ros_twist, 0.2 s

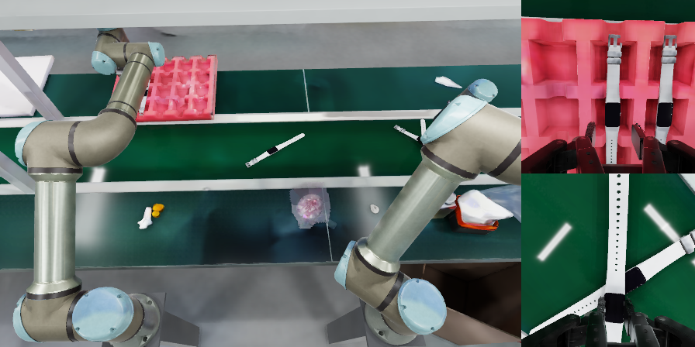R 627 -646 26, 14 12 -98, -67 74 0, 23. L 900 486 95, 14 1 -99, -2 100 1, 45. Camera -99 -4 1026, 51 0 -86, -2 -100 -1

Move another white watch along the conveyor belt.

right_twist: {linear: {x: 0.000, y: 0.000, z: 0.000}, angular: {x: 0.00, y: 0.00, z: 0.00}}
right_gripper: {position: 0.000}
left_twist: {linear: {x: 0.000, y: 0.000, z: 0.000}, angular: {x: 0.00, y: 0.00, z: 0.00}}
left_gripper: {position: 0.045}
